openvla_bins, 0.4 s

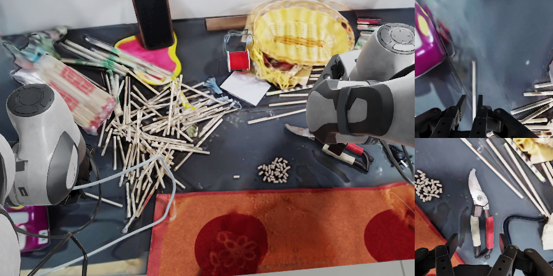R 288 -2 1052, 1 42 91, 55 -76 35, 72. L -260 106 1040, 0 47 89, 33 -84 44, 23. Camera 1027, 0 -41 -91

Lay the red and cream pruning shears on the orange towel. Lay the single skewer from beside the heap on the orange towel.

128 129 128 127 128 128 207 128 128 128 128 128 128 66
